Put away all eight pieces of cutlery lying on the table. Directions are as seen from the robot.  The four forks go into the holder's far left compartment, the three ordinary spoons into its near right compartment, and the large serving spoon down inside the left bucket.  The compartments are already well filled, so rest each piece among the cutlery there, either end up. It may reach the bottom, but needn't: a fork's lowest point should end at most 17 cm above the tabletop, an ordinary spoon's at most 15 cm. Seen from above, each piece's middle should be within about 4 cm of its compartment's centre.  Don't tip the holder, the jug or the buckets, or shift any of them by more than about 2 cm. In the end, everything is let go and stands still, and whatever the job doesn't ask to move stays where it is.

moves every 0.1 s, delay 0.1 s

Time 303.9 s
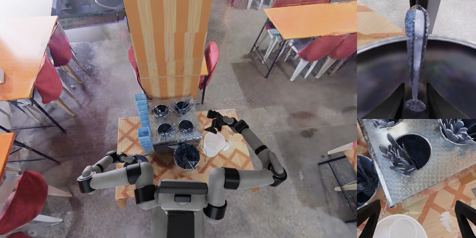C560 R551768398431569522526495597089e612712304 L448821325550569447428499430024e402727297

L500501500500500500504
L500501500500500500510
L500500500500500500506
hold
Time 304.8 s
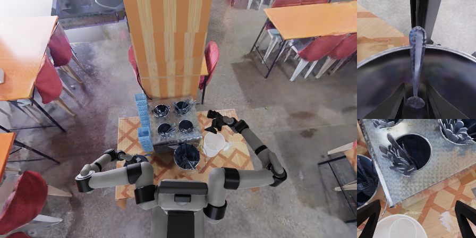C560 R551768398431569522526495597089e612712304 L446812327551568447429499430025e402720296

L485445513501498502508
L482447516501494503508
L478461521502490504514
L477475524503489505511
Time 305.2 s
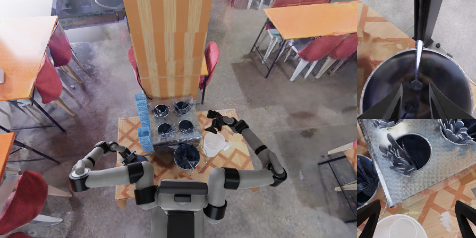C560 R551768398431569522526495597089e612712304 L440791334551571451432498426033e403705295

L479485521502489505506
L479494523502487504511
L475499527502485505510
L480502522502487503506
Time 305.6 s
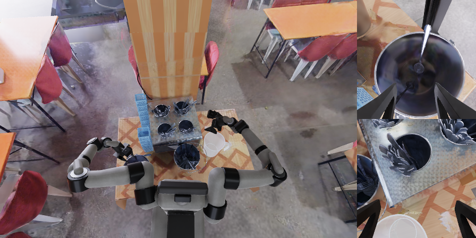C560 R551768398431569522526495597089e612712304 L431787343553576462445497417047e404701294

L484506521502488502506
L483512524502486502506
L484512521502487502500
L486515519502487501500
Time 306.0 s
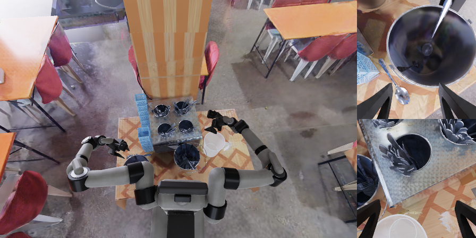C560 R551768398431569522526495597089e612712304 L423790352555580474461497408055e404703295

L484520521502486501500
L484520518501487501500
L489525514501488500500
L490529515501487500500
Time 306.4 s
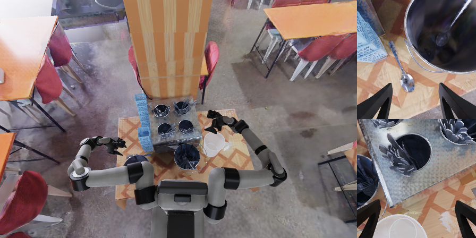C560 R551768398431569522526495597089e612712304 L417797360557581486477499403055e402709296

L490531513500487501500
L496534508499489499500
L500535507500489498500
L501539504499489498500
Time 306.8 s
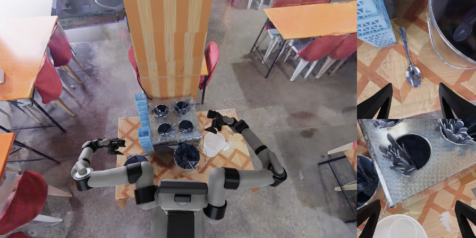C560 R551768398431569522526495597089e612712304 L414809365558581496494500400055e402718298

L502525501499494499500
L503523501499495499500e498522495
L503528502500493499500e499527494
L507538493497493498500
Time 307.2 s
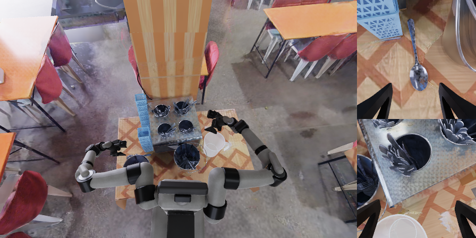C560 R551768398431569522526495597089e612712304 L414819368559580503504501400055e402728298

L507534487495495497500
L506521497499497498500
L502515502500497500500
L499516502
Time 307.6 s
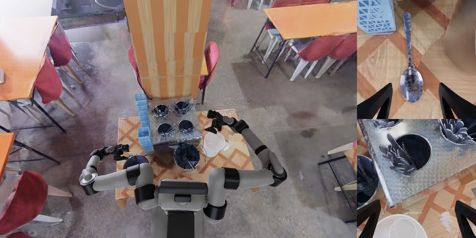C560 R551768398431569522526495597089e612712304 L416831365561579503510496401055e402736296

L503515501500498499500
L503512499
L502508499
L501506500500499500500
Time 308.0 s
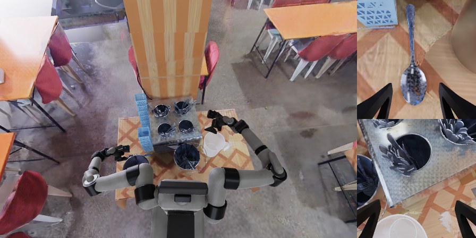C560 R551768398431569522526495597089e612712304 L416836365561579505513497401055e403741296

L501505500
L501506499
L500507500500499500500
L500506500
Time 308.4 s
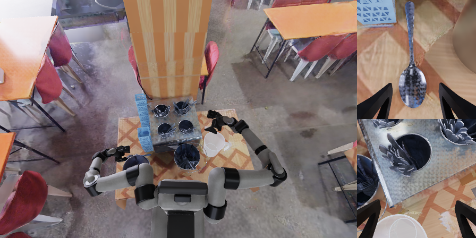C560 R551768398431569522526495597089e612712304 L417838365561579505513497401055e404743296

L501505500500499499500
L501502500
hold
hold
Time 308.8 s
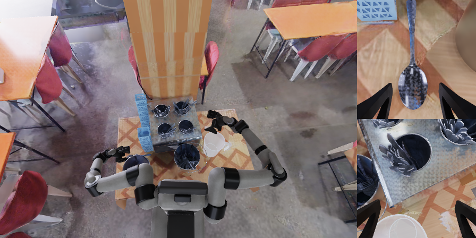C560 R551768398431569522526495597089e612712304 L417840365561579506515496401055e405745296

hold
L500503501
L500507502
L501509502
L503509502
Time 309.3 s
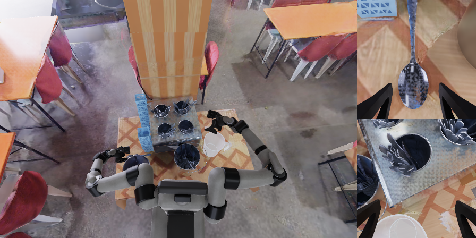C560 R551768398431569522526495597089e612712304 L416842365561579506515496401055e405747296

L502509502
L501509502
L502508502
L502507502
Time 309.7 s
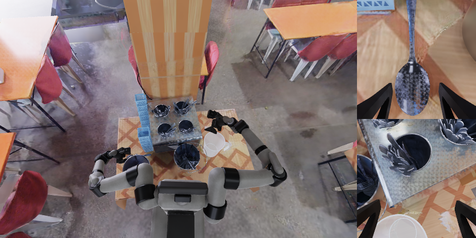C560 R551768398431569522526495597089e612712304 L416846365561579506515496401055e407751296

L501504502
L501502502
L501501501500500500460
L501501501500499500460
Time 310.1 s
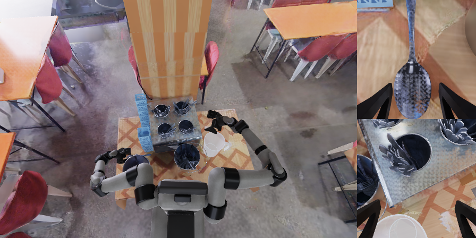C560 R551768398431569522526495597089e612712304 L417848365562579506514496401048e408754297

L501501500500500500460
L499500501500500501460
L500500501500500501460
L499500501500500501460
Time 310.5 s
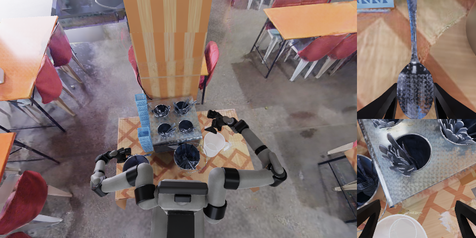C560 R551768398431569522526495597089e612712304 L417848365562578506515496401041e408754297

L498494499
L496488498
L490476498
L484470497
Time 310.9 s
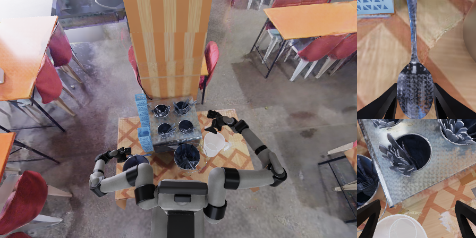C560 R551768398431569522526495597089e612712304 L417845365562578506514497401041e407751296

L487480497
L493492499
hold
L502500500
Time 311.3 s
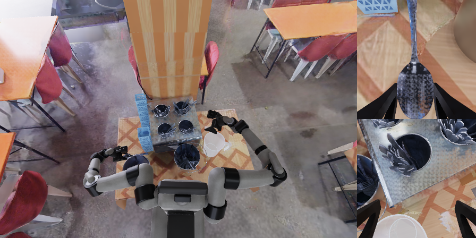C560 R551768398431569522526495597089e612712304 L412838364560580506514497401041e404744296

hold
L502500500
L502500500
L502500500
L502499501
L502499501
L502499501
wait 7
L493477500500504499490
L486454499500509499490
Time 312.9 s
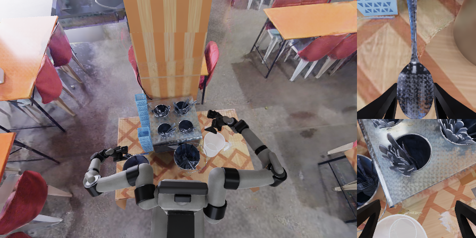C560 R551768398431569522526495597089e612712304 L414838364562578506514496401041e404742296

L481439500501513501490
L481434506502513502490
L493436509502514501490
L501439512503514501490
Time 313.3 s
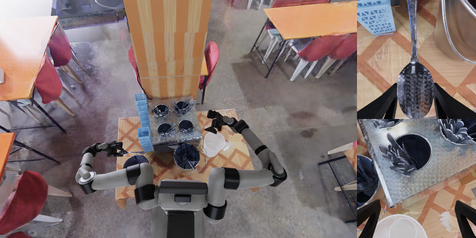C560 R551768398431569522526495597089e612712304 L409817364563578496499496400041e401730297

L509439515505515501490
L511439514506515502490
L516441513507516503490
L519442513508517503490
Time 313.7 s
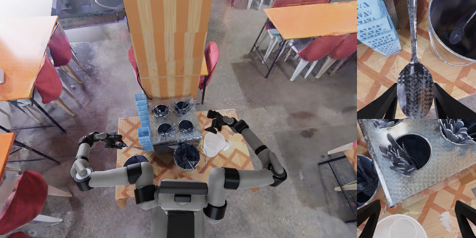C560 R551768398431569522526495597089e612712304 L413794369561578489480502402041e401719298

L525445515509516502490
L527448518510514502490
L531452520511512502490
L533455523512511502490
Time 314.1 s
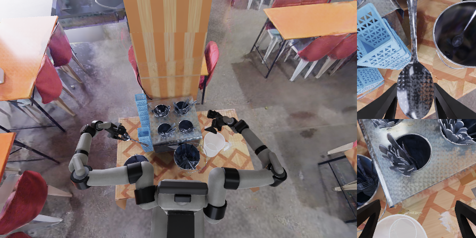C560 R551768398431569522526495597089e612712304 L424773376557581487460513409041e402711299

L537459524513509502490
L539463524513508502490
L541465525514507502490e498525508
L542465526516507502490e500530512
